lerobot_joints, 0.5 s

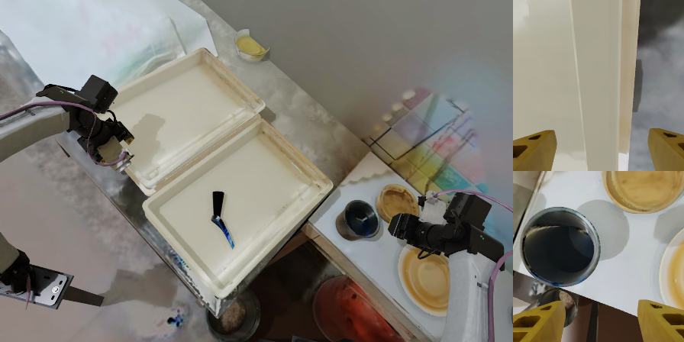R joints -16 87 82 -62 -4 -9, 339 -482 202, 41 -4 -91, -11 -99 0, 49. L joints -9 102 76 -51 9 113, 368 316 91, 20 -20 -96, -82 51 -27, 61. Camera 0 1 884, 48 -8 -87, 23 -95 22
{"right_j1.pos": -15.6, "right_j2.pos": 86.7, "right_j3.pos": 82.2, "right_j4.pos": -61.7, "right_j5.pos": -4.0, "right_j6.pos": -8.6, "right_grip.pos": 52, "left_j1.pos": -8.9, "left_j2.pos": 102.4, "left_j3.pos": 76.4, "left_j4.pos": -51.0, "left_j5.pos": 9.4, "left_j6.pos": 112.7, "left_grip.pos": 65}

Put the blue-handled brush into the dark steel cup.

{"right_j1.pos": 2.9, "right_j2.pos": 82.7, "right_j3.pos": 75.9, "right_j4.pos": -57.1, "right_j5.pos": 1.3, "right_j6.pos": -0.5, "right_grip.pos": 62, "left_j1.pos": -7.9, "left_j2.pos": 94.3, "left_j3.pos": 85.8, "left_j4.pos": -70.3, "left_j5.pos": 10.4, "left_j6.pos": 113.8, "left_grip.pos": 66}
